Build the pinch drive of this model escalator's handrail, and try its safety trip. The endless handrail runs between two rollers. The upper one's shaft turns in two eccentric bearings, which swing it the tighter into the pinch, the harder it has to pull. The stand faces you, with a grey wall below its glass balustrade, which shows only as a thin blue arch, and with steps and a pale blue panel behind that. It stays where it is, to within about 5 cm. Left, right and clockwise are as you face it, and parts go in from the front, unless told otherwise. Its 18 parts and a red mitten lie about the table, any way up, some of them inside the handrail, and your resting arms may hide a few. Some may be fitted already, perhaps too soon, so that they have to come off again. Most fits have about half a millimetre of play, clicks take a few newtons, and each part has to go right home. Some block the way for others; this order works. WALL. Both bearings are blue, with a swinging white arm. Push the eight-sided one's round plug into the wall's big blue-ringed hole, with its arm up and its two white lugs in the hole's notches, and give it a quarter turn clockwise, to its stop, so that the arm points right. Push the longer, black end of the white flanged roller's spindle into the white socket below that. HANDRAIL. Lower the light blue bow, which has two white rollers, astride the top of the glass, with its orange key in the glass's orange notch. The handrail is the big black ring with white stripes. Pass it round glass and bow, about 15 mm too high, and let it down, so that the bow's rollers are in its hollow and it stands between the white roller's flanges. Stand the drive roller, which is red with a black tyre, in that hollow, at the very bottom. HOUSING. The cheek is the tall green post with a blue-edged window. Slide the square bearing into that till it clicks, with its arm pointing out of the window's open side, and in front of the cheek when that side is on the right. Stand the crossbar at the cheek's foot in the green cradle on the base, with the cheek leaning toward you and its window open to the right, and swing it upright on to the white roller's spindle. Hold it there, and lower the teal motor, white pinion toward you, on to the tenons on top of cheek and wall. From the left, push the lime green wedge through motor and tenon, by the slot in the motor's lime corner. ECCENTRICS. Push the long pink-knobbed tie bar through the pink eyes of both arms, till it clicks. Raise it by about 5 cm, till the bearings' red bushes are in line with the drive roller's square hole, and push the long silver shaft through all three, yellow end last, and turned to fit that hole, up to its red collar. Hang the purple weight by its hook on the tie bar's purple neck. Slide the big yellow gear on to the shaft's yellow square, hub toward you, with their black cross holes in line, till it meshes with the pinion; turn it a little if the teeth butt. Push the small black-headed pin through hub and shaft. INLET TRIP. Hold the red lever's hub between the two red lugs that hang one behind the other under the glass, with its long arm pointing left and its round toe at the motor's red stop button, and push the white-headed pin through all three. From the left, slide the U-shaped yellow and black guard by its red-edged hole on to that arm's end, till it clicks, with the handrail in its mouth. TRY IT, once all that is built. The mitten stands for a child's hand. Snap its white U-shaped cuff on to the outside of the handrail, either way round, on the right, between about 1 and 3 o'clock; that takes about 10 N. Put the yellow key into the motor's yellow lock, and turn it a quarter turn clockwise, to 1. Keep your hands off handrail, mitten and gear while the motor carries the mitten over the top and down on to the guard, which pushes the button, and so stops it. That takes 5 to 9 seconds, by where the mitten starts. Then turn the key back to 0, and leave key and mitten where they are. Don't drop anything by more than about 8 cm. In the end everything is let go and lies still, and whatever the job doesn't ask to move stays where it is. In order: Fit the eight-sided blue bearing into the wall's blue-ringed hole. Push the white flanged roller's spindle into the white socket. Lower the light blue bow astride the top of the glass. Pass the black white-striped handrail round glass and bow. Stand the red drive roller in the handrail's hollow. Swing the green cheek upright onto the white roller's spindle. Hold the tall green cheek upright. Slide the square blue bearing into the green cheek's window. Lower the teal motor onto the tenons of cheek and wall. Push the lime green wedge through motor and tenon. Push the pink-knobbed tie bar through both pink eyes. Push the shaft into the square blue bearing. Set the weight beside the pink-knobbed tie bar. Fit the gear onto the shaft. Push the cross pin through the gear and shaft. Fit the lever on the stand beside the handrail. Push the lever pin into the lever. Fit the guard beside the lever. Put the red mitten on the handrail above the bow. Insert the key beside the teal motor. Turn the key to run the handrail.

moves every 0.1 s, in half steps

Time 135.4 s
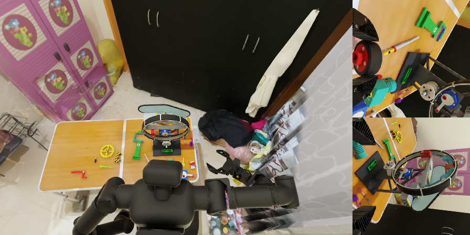C558 R557801362426527562565500576106e620717289 L456862338525543587587450500063e391779254

hold
L502498510498500500490
L503496519496502499490
L505486549490504502490
L509478576483506504490
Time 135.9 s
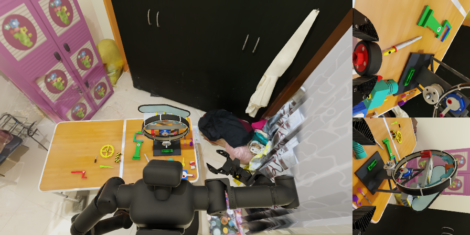C558 R557801362426527562565500576106e620717289 L458863343526551582587452502063e387779258

L520454604487510508490
L527444611488512514490
L532428618495512521490e490516567
L536420621502512529490e509530570
